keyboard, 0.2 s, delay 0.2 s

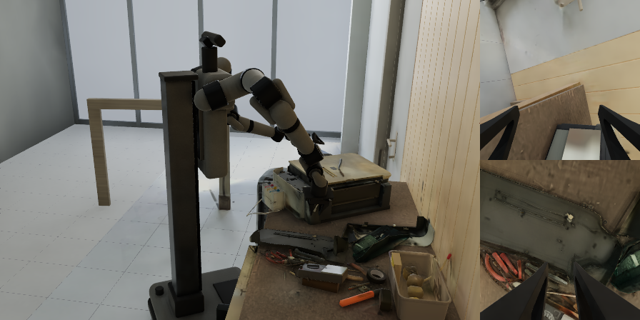R 274 762 1535, -4 98 21, 100 2 8, 28. L 396 768 2267, 87 42 27, 48 -82 -30, 88. Base. Camera 906, 0 34 94, 100 0 0

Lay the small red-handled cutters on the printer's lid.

R> a31 f14 s39 i3 e3 x1
